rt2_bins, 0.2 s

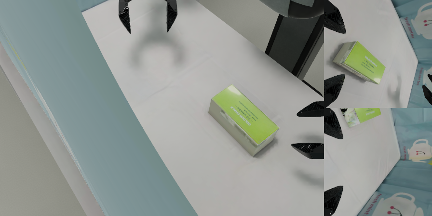R 298 -181 181, 52 67 -53, 80 -61 2, 92. L 198 233 123, 41 -71 -57, -87 -50 0, 83. Camera 703 335 894, -34 -39 -85, -75 66 0

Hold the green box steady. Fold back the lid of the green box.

0 110 163 114 131 127 163 0 129 129 123 128 128 129 129
